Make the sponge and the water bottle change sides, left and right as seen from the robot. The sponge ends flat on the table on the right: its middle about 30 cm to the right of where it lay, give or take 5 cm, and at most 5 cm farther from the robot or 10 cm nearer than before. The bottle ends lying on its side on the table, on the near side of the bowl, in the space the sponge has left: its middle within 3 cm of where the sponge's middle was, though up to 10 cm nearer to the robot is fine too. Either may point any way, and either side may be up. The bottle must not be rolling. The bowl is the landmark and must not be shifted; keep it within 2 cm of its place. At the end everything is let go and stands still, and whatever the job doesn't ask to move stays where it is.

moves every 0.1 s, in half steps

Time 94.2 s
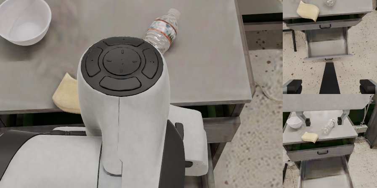C563 R495659295500600498600500497078e492570184

R493512517500494500500
R485524533500488500500
R471548566500472500500
R463560585500458500500
R460568599500446500500
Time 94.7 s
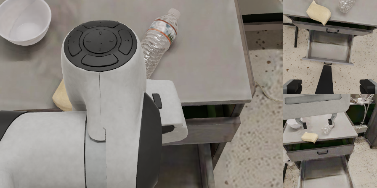C563 R489669308500600499598500522078e493565202

R462570599500440500500
R463566597500438502500
R463564593500436502500
R463562591500434502500
R461562591500434502500
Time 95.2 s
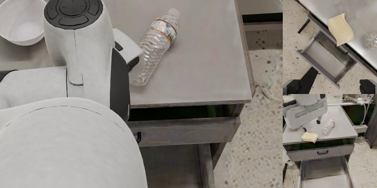C563 R479686332500600499568500574078e490568236

R459566595500438500500
R458568600500438500500
R459568597500446500500
R463564593500454502500
R475546568500470502500
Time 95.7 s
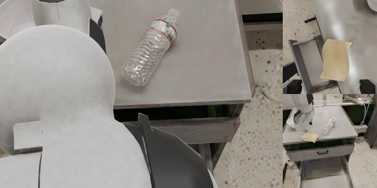C563 R469703355500600500525500597078e486580261

R482530548500484500500
R491512519500492498500
R497504508
R500502500
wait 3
R500522496
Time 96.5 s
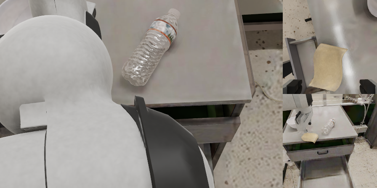C563 R467706359501600500519500598078e485585267

R499542492
R499574492
R498588494
R498576498
R498556502
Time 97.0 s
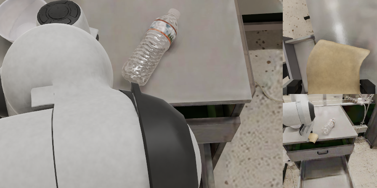C563 R467724357500600500519500598078e484592274

R500528506
R500522504
R500512502
R500506502
hold
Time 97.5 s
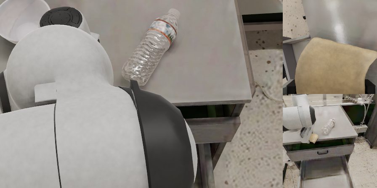C563 R467727357500600500519500598078e484595277

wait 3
R500498500500500502495
R500498500500500502495
R500500500500500502494
R500500500500500500494
R498500498500500500495
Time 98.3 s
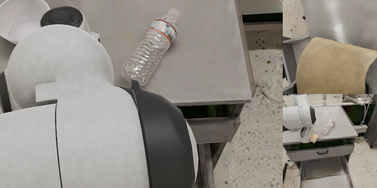C563 R467727358500600500519500598064e484595277

R498500498500500500494
R500500500500500500495
R500500500500500500494
R500500500500500500495
R500500500500500500495
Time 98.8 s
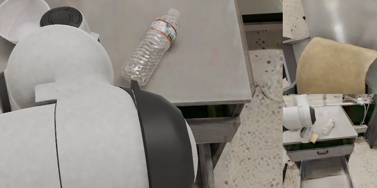C563 R467727357500600500519500598062e484594276

R502476500500500500507
R502454500
R516414499498494500500
R528394500498490500500
R567398505498486502500
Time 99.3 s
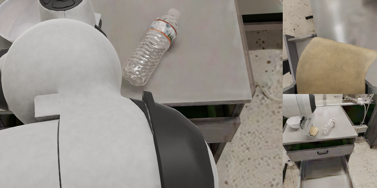C563 R472709358500600500514500599062e487586269

R593416507498484502500
R617456509498482502500
R623478510500478500500
R621496513500478500500
R625500514500478500500
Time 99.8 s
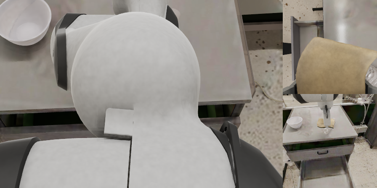C563 R502700360500600500496500600062e498582264

R628508516500478500500
R626516516498478500500
R616542515498480500500
R610562515500482500500
R575592512500488500500
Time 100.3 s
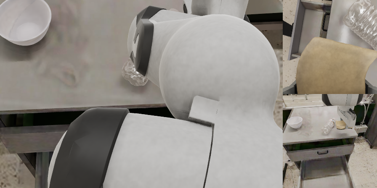C563 R531707363499600500479500598062e509588269

R547604510500492500500
R515586509
R507562508
R504532502
R502524502
